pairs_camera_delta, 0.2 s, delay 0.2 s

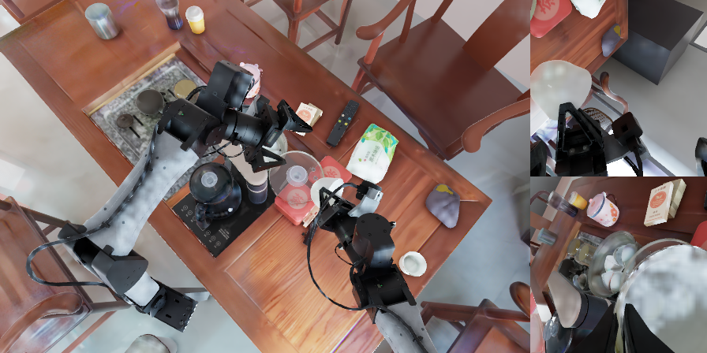R 137 38 705, -32 -67 67, 73 29 63, 7. L 55 -65 633, 84 20 51, 50 -64 -58, 93. Camera 896, 0 -34 -94

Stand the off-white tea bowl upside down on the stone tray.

R: position x=-10 y=-67 z=-97 rotation rx=+16.0 ry=-24.1 rz=+11.0 grip=-7 | L: position x=+6 y=+4 z=-8 rotation rx=-1.4 ry=+2.1 rz=+0.2 grip=-1
